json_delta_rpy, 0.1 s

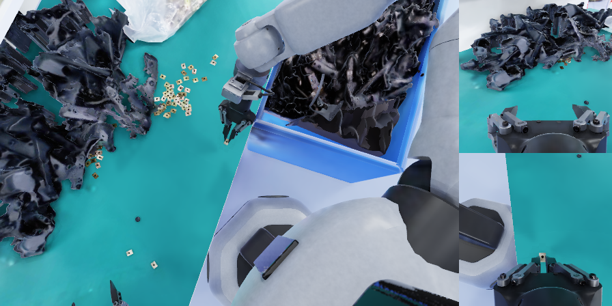R 337 -143 47, -14 48 -87, 97 26 -1, 9. L 294 324 133, 77 -23 -59, -27 -96 2, 90. Camera 182 10 906, 14 -15 -98, -72 -69 0

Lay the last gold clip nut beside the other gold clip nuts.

{"right": {"position": {"x": -1.3, "y": -0.4, "z": -2.5}, "rotation": {"roll": -0.1, "pitch": 0.2, "yaw": 0.0}, "grip": 0.00}}
